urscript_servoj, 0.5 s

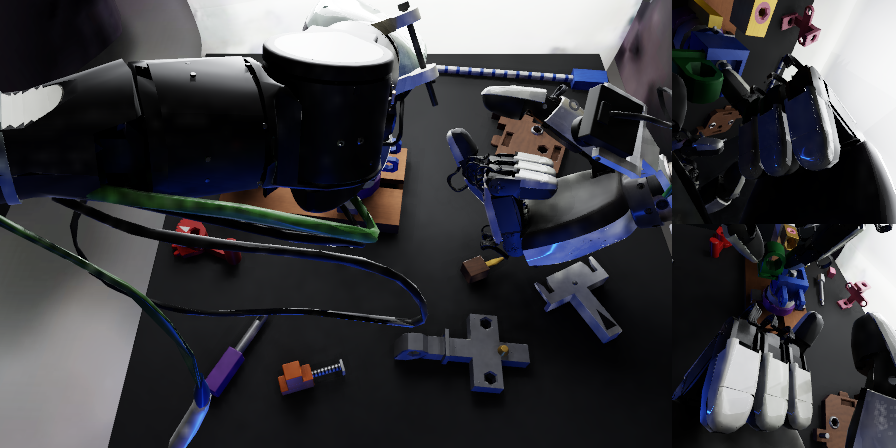R joints -39 -68 81 -90 42 -147, 481 -81 109, 90 42 -8, 35 -62 70, 25, tips 40 97 67, 43 47 72, 23 74 4, 38 72 -9, 49 71 -26. L joints 15 -82 60 81 54 -10, 469 29 90, -6 -27 -96, 98 -22 0, 24, tips 34 -97 73, 34 -45 76, 17 -76 7, 31 -76 -4, 42 -80 -24. Camera 138 46 463, 56 0 -83, -4 -100 -3
servoj([-0.6810, -1.1814, 1.4109, -1.5717, 0.7285, -2.5584]) # right
rq_move(187) # right
set_thumb([0.040, 0.097, 0.067]) # right
set_index([0.043, 0.047, 0.072]) # right
set_middle([0.023, 0.074, 0.004]) # right
set_ring([0.038, 0.072, -0.009]) # right
set_little([0.049, 0.071, -0.026]) # right
servoj([0.2702, -1.4399, 1.0552, 1.4171, 0.9437, -0.1685]) # left
rq_move(190) # left
set_thumb([0.034, -0.097, 0.073]) # left
set_index([0.034, -0.045, 0.076]) # left
set_middle([0.017, -0.076, 0.007]) # left
set_ring([0.031, -0.076, -0.004]) # left
set_little([0.042, -0.080, -0.024]) # left

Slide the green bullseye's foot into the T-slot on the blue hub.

rq_move(170) # right
servoj([0.2645, -1.4541, 1.0796, 1.4078, 0.9379, -0.1533]) # left
rq_move(255) # left
set_thumb([0.034, -0.097, 0.074]) # left
